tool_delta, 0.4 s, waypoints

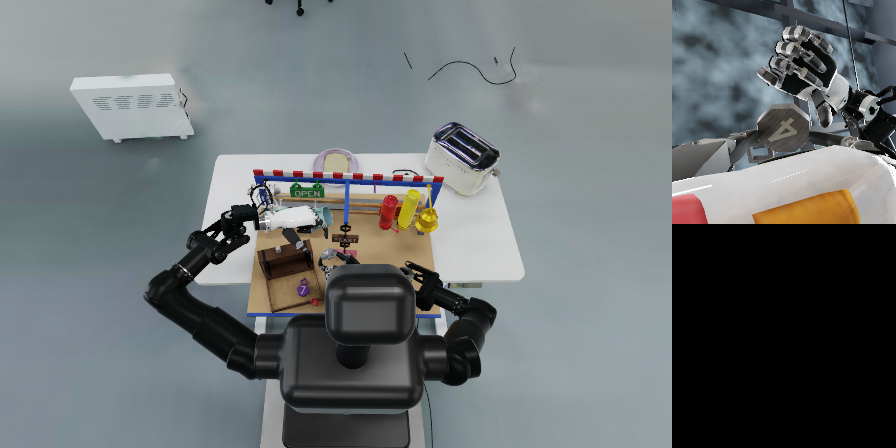R -19 983 471, -48 -73 48, -86 49 -12, 41, tips -45 114 189, -51 181 199, -51 123 149, -71 125 142, -93 128 136. L -55 967 502, 57 55 -61, 76 -7 65, 61, tips -1 124 174, 2 205 183, 17 140 131, 32 150 122, 53 158 115. Camera 1299, 0 86 51, 100 0 0

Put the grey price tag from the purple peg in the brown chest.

R500500499500500500459t500499500 L491507504498494503506t500500500i500499500l500500500
